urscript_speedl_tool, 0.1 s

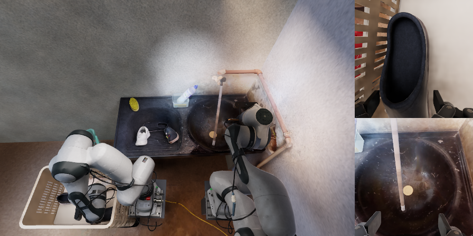R 351 897 522, 1 89 46, 100 0 -3, 89. L -503 1312 55, 13 97 -22, -21 25 95, 84. Camera 1157, 0 85 52, 100 0 0

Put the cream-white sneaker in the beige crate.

speedl(in_tool([0.000, 0.000, 0.000, 0.00, 0.00, 0.00]), a=5) # right
rq_move(0) # right
speedl(in_tool([0.010, -0.005, -0.070, 0.00, 0.00, 0.00]), a=5) # left
rq_move(12) # left
